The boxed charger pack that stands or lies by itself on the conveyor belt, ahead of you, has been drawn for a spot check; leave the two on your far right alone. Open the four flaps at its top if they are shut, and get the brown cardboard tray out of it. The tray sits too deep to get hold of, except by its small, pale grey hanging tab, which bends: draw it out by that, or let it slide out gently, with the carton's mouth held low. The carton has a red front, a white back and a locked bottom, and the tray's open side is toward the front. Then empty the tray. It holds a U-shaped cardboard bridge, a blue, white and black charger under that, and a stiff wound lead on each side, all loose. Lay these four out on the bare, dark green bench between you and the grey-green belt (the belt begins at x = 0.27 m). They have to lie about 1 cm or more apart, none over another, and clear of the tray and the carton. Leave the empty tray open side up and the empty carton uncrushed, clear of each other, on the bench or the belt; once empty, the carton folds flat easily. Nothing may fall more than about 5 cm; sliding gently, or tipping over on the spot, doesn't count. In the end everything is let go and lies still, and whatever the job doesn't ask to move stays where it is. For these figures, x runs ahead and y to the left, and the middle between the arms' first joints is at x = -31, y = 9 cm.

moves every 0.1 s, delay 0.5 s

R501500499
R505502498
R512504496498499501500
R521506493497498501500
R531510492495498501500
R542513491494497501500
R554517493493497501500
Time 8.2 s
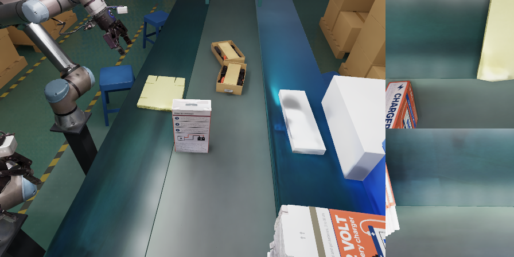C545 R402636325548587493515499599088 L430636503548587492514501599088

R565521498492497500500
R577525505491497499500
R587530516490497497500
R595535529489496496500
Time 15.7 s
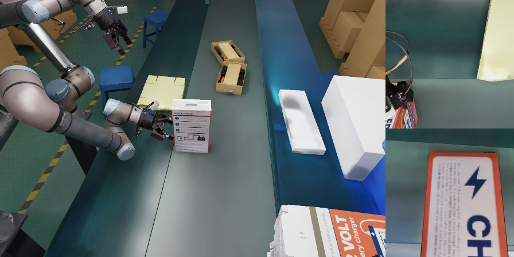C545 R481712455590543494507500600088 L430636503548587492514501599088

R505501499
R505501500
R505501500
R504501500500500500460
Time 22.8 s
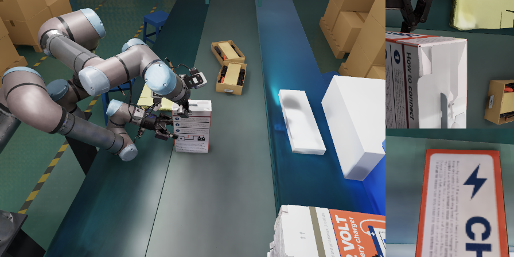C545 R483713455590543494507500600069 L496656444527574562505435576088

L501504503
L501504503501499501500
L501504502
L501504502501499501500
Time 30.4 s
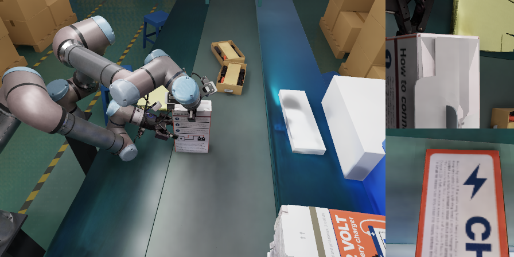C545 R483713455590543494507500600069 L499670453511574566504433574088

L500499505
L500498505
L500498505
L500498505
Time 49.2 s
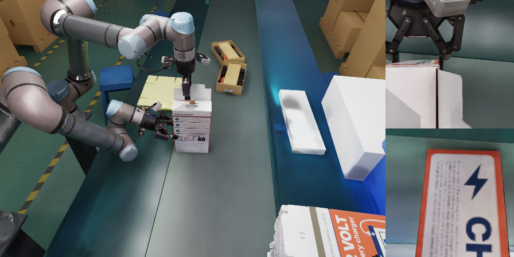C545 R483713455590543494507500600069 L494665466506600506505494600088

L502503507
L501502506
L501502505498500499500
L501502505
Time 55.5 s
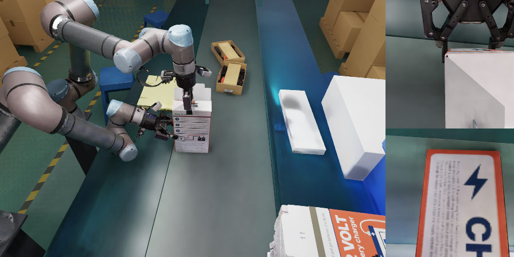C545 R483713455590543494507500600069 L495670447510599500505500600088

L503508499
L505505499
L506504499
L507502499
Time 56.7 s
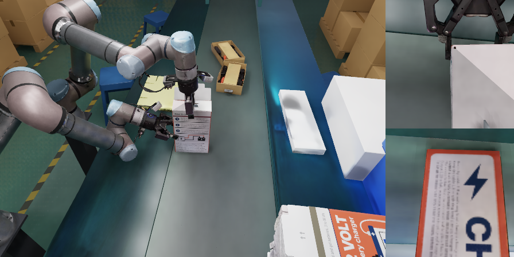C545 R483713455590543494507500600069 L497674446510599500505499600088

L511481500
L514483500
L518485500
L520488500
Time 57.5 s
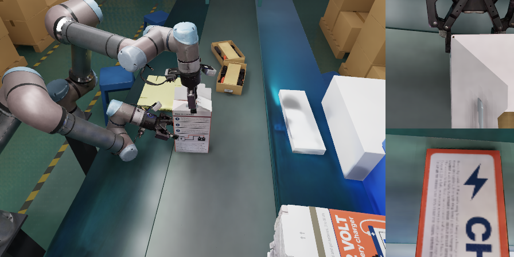C545 R483713455590542494507500600069 L500666446510599500505500600088

R498503501 L524503499
R498504501 L525506499
R497505501 L500500500500500500500
R497505502 L500500500
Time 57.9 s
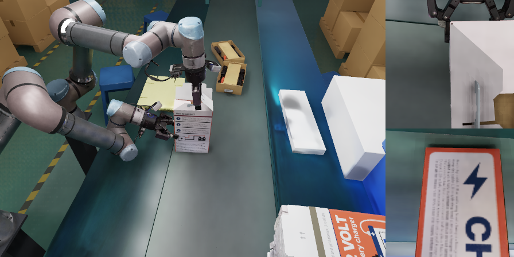C545 R484712455591542494507499600069 L505662445511599500505500600088

R497505502 L494498501
R497505502 L493493500
R498505502 L492488499
R498504501 L493488499
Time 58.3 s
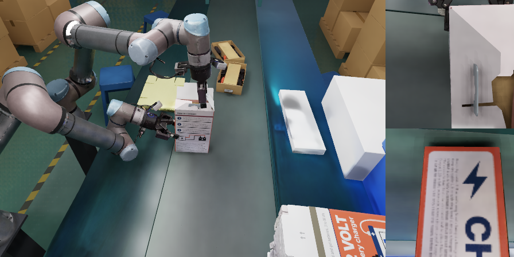C545 R484712454591542494508499600069 L510660445512599499505500600088

R499503500 L495489499
R499503500 L497492499
R499503500 L498496499
R500503500 L499498499
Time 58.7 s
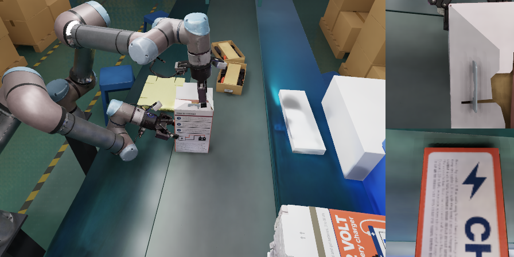C545 R484712455590542494507500600069 L509660446511599500505500600088

R500502500
R500502500
hold
hold
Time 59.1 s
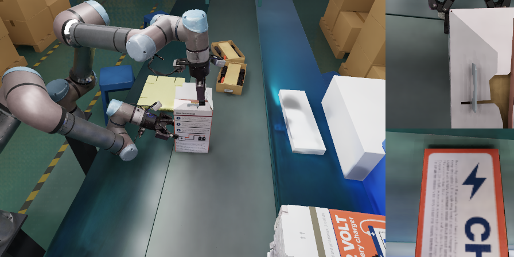C545 R483712455590542494507500600069 L507657446511599500505500600088

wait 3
L497505500500500496500
R501501499 L494510500500500492500
R501502499 L491515500500500488500
R501502499 L489517500499500486500
R500502498 L496514500499500488500
R500502498 L503511500499500490500
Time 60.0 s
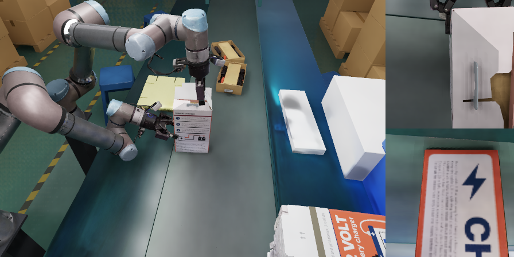C545 R483713455590542494507500600069 L507657445511599500505500600088

R500502498 L511505500500500494500
R501502498499501500490 L516501500500500496500
R501502498 L520499499
R501502498 L523500499
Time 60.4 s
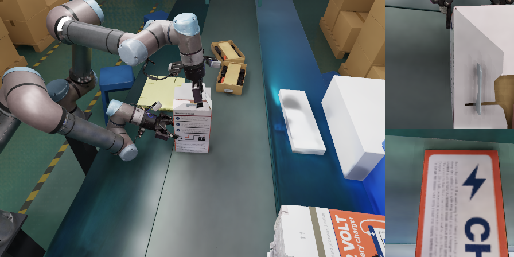C545 R483713455590543494507500600069 L505660445521598499505500600088

R501502498 L519500500
R501502498 L520501501
R501502498 L520502501
R501502498 L517502501
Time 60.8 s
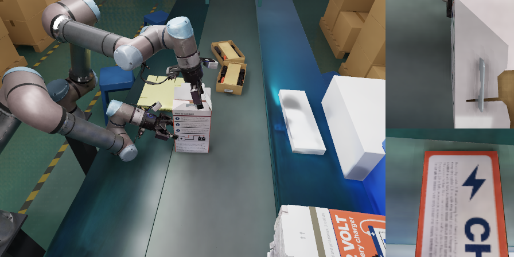C545 R483713455590542494507500600069 L508661445526597498505500600088

R501502498 L518504500
R501502498 L519505500
R501502498 L517506500
R501502498 L507505502500500503462
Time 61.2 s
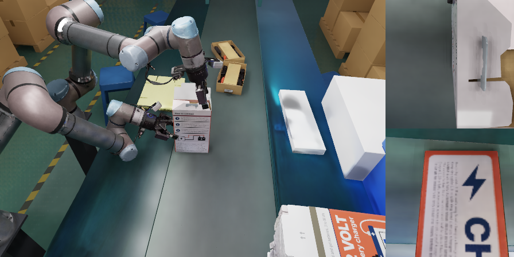C545 R483713455590542494507500600069 L512660445527596498505500600088

R501502498 L496504504500500504462
R501502498 L487503506501500506462
R501502498 L481502508501500507490
R501502498 L478501508501500508475
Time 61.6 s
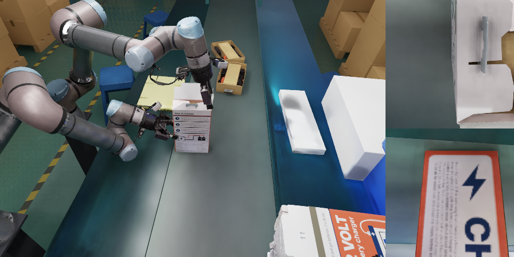C545 R483713455590542494507500600069 L517661444527596498505500600088

R501502498 L477499509500500508490
R501502498 L476499509500500508500
R501502498 L478499508500500507500
R501502498 L479501507500500506490
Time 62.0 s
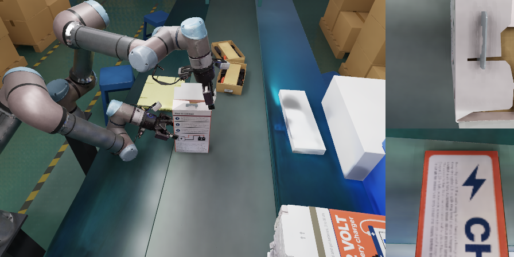C545 R483713455590542494507500600069 L516662445523597499505500600060

R501502498 L480503506500500506490
R501502498 L482504505500500505490
R501502498 L484505505500500505490
R501502498 L485505504500500504500
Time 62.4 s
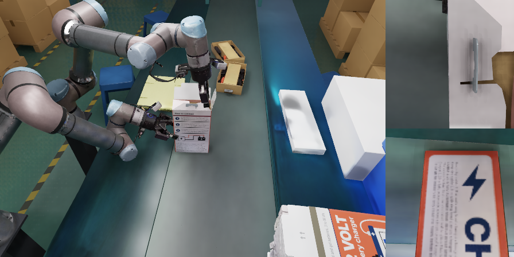C545 R483713455590542493507500600069 L511662447517599499505500600050

R501502498 L487504504501500504500
R501501498 L488504504501500503500
R501502498 L489504503501500503500
R501502498 L490504503
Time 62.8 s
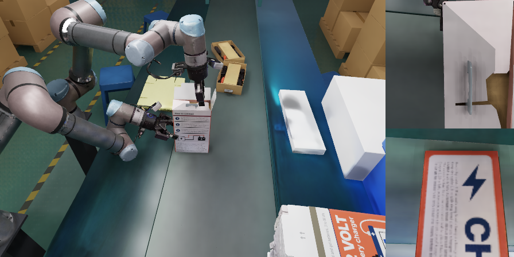C545 R483713455590542493507500600069 L506662448512599499505500600040

R501502498 L490503502500500503500
R501502498 L491503501
R501502498 L492503501
R501501498 L493502501
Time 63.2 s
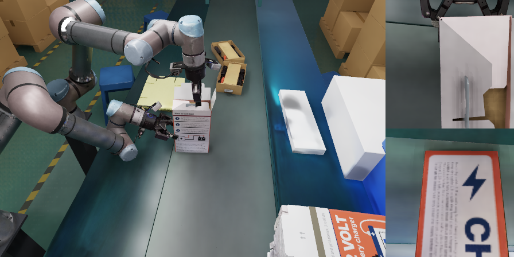C545 R483713455590542493507500600069 L503663449510600500505500600040

R501502498 L494502501500500502500
R501502498 L494502501
R501502498 L494502501
R501502498 L495502501
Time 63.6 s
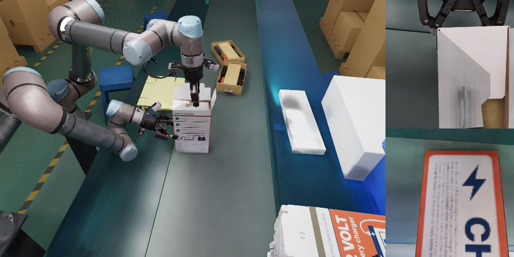C545 R483713455590542493507500600069 L501664450508600500505500600040

R501502498 L495502501500500502500
R501501498 L495502501
R501501498 L495502501
R501502498 L495502501
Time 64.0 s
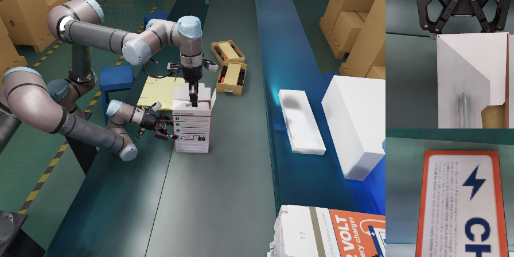C545 R483713455590542493507500600069 L500664450507600500505500600040

R501502498 L495502502
R501502498 L495502502500500502500
R501502498 L495501501
R501501498 L496501501
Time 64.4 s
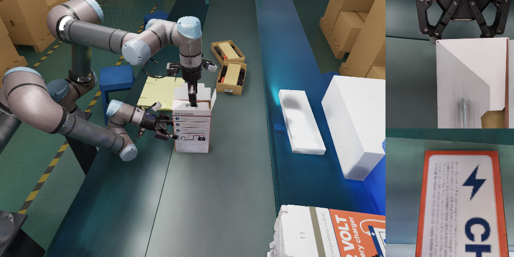C545 R483713455590542493507500600069 L499665450505600500505500600040

R501501498 L497501501
R501501498
R501502498
R501502498
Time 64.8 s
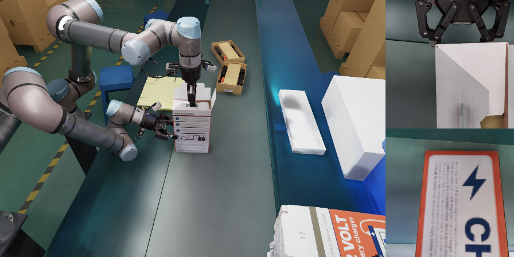C545 R483713455590542493507500600069 L498665450505600500505500600040

R501502498
R501502498
R501501498
R501501498
R501501498
R501502498 L501501501
R501502498 L502503503500499501500
R501502498 L502504504
R501501498 L503505504
R501501498 L503505503
R501501498 L503506502
R501501498 L502506502
R501502498 L502506501
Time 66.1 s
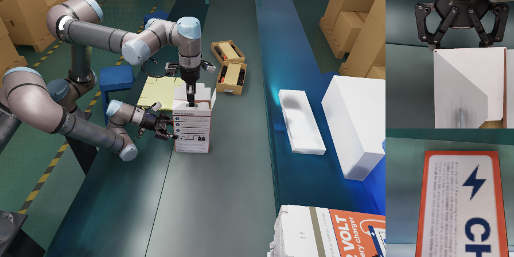C545 R483713455590542493507500600069 L497665451503600500505500600040

R501501498 L502507501
R501501498 L501507500
R501501498 L501506500
R501501498 L501505500
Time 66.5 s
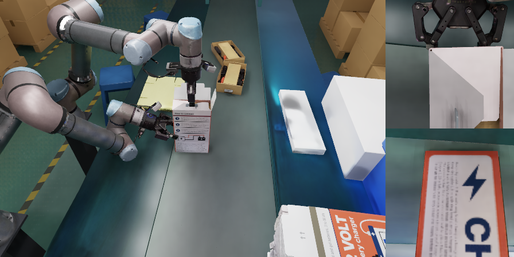C545 R483713455590542493507500600069 L497666452503600500505500600040

R501501498 L501505500
R501501498 L501505499
R501501498 L501505499
R501501498 L501506499
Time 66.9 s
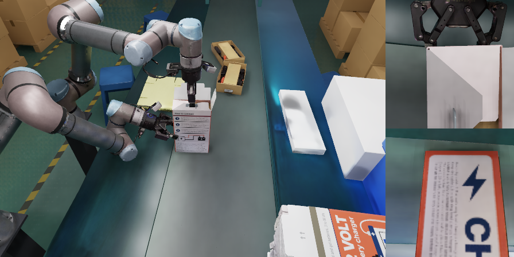C545 R483713455590542493507500600069 L498667452503600500505500600040

R501501498 L501506499
R501501498 L501506499
R501501498 L501506499
R501501498 L501504499
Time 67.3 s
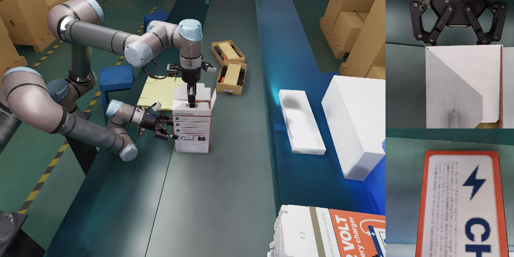C545 R483713455590542493507500600069 L498668452503600500505500600040

R501501498 L501503499500499501460
R501501498 L501502500500499501460
R501501498 L501502500500499501460
R501501498
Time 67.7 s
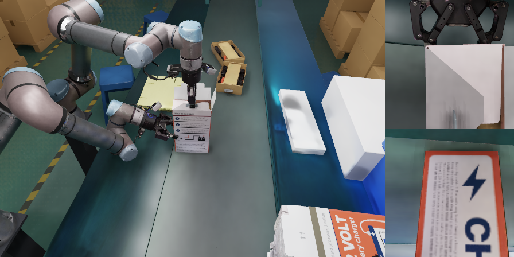C545 R483713455590542493507500600069 L498669452503600500505500600040

R501501498 L500500500500500500473
R501501498 L500500500500500500487
R501501498
R501501498
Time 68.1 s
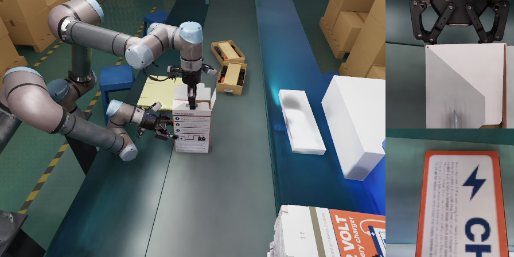C545 R483713455590542493507500600069 L498670452502600500504500600027

R501501498
R501501498
R501501498
R501501498
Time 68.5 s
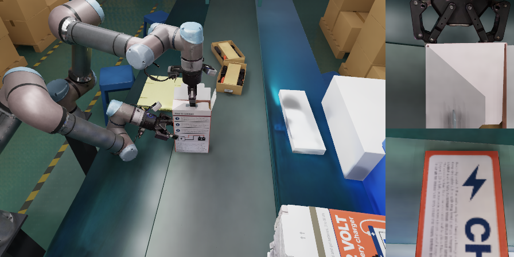C545 R483713455590542493507500600069 L498670452502600500504500600002

R501501498
R501501498
R501501498
R501501498
R501501498
R501501498
R501501498
R501501498
R501501498
R501501498 L500498500
R501501498 L500496500
R501501498 L500494500
R501501498 L500493500
R501501498 L500491499
R501501498 L500491499
R501501498 L500491499
R501501498 L500491500
R501501498 L500491500
R501501498 L500491500
R501501498 L501490500
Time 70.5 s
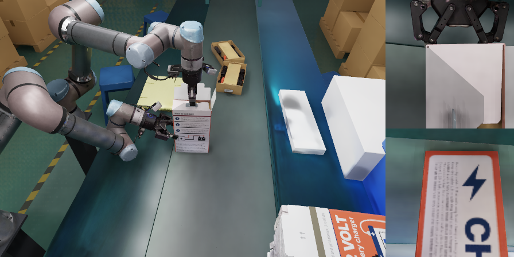C545 R483713455590542493507500600069 L498669452502600500504500600002

R501501498 L501490499
R501501498 L501492499
R501502498 L500500500
R501502498 L500500500
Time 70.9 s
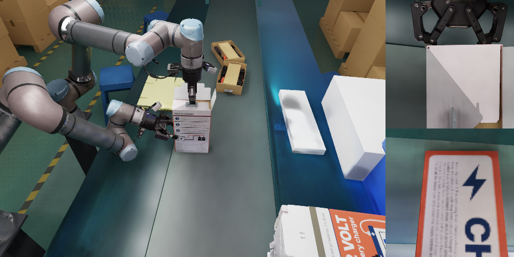C545 R483713455590542493507500600069 L498667452502600500504500600002

R500502499
R500501499
R500501499
R500501499
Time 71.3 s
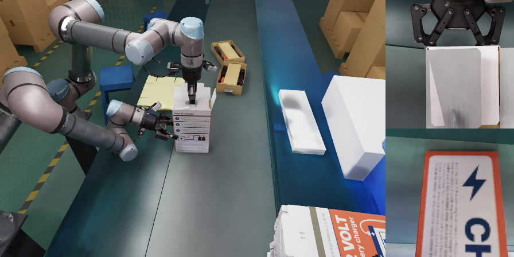C545 R483713455590542493507500600069 L498666452501600500504500600002

R500501499 L500498500
R501501498
R501501498
R501501498
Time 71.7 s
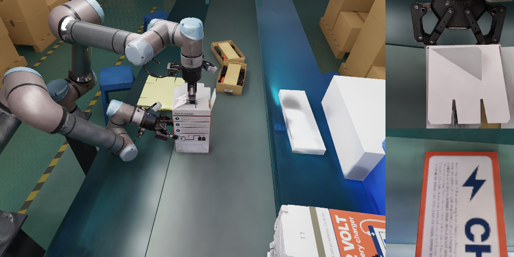C545 R483713455590542493507500600069 L498667452502600500504500600002

R500501499
R500501499
R500501499 L500500500500500501514
R500501499 L500500500500500501512
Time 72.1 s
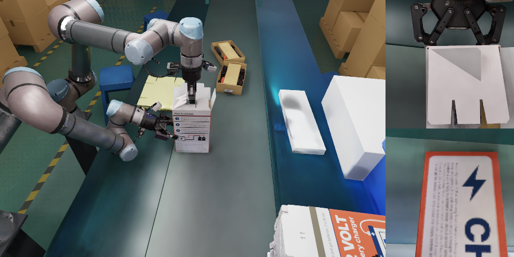C545 R483714455590542493507500600069 L497666452502600500504500600002

R500501499 L500500500500500501512
R501501498 L500501500500500501512
R501501498 L500503500
R501501499 L500504500
R500501499 L500503500
hold
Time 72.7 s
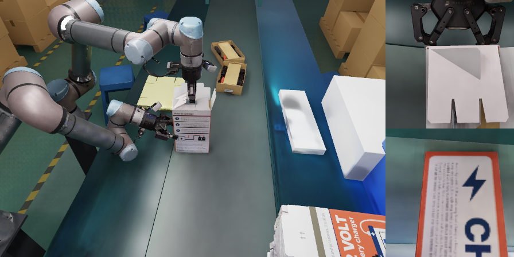C545 R483713455590542493507500600069 L498665452502600500504500600012

hold
hold
hold
R500501499
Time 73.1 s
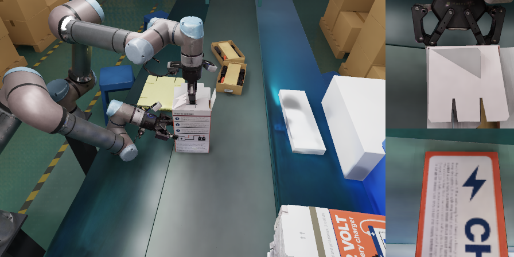C545 R483714455590542493507500600069 L498666452501600500504500600014

R501501498 L504495499500500500540
R501501499 L508491498500500500540
R501501499 L514490496498500499540
R500501499 L518492495496500499540
L521495494492500499540
L522499494490500499540
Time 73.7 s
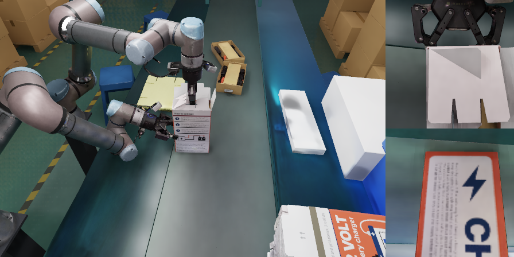C545 R483714455590542493507500600069 L498666452501600500504500600014

L520500495490500499534
R500501499 L520502495489500499534
R501501499 L520503494489500499524
R501501499 L517503495491500499510
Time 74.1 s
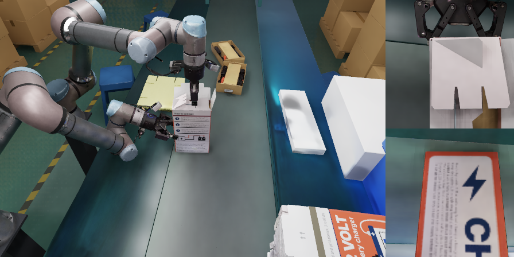C545 R483714455590542493507500600069 L501664451501600498504502600054

R501501499 L513507496493500499500
R500501499 L509510497495500499500
R500501499 L506514498
R500501499 L504518499
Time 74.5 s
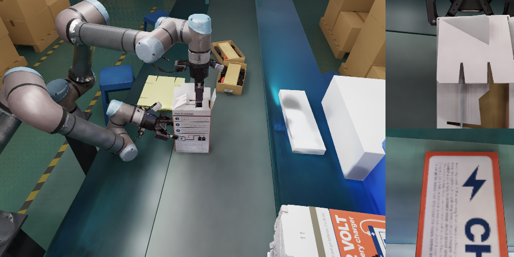C545 R483714455590542493507500600069 L506665450502599489504511599086

L503515497
L502510495
L501506494
L500503492
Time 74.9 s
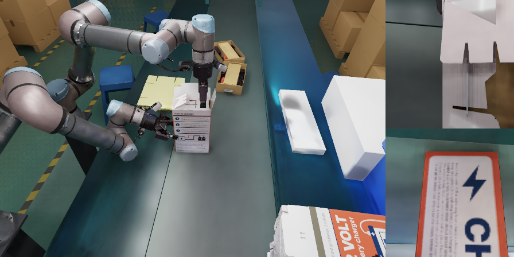C545 R483714455590542493507500600069 L509666449503599483504516599088

L500498491
R501501499 L500494492
R501501498 L500490492
R500501499 L500486491
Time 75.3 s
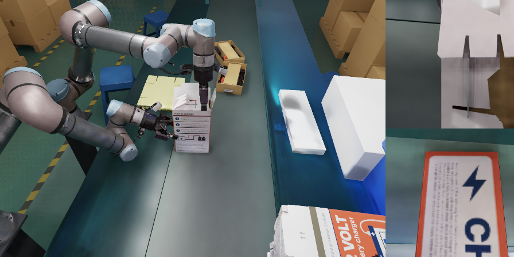C545 R483714455590542493507500600069 L509670449503598483504517598088

R500501499 L500484489
R500501499 L499483488
L499483485
L499483483
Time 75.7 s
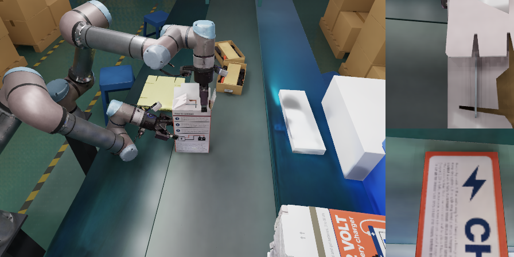C545 R483714455590542493507500600069 L509669447503598483504517598088

L499485481
L500486479
L500489481
L500492480502500500500
